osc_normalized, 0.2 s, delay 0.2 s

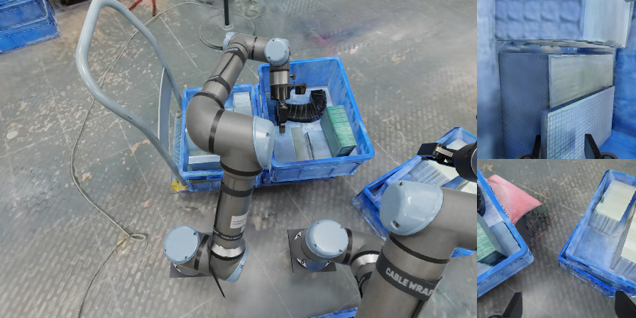R 93 -431 728, 43 -25 -87, -51 -86 0, 88. L 418 -133 422, -75 -2 -66, -66 -2 75, 44. Camera -168 46 1261, 48 -1 -88, -4 -100 -1

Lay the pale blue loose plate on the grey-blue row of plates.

[0.000, 0.000, 0.000, 0.000, 0.000, 0.000, -1.00, -0.100, -0.001, 0.112, -0.004, 0.106, 0.001, 0.34]
